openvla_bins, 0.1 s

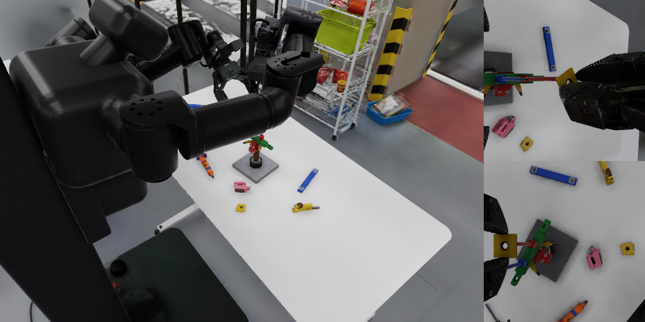R 67 -168 1116, -1 72 70, -96 -20 19, 27. L 15 -174 1191, 48 87 12, -72 47 -51, 94. Camera 924, 1 -73 -69

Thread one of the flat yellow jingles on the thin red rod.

126 129 130 128 127 130 0 128 128 128 128 128 128 254
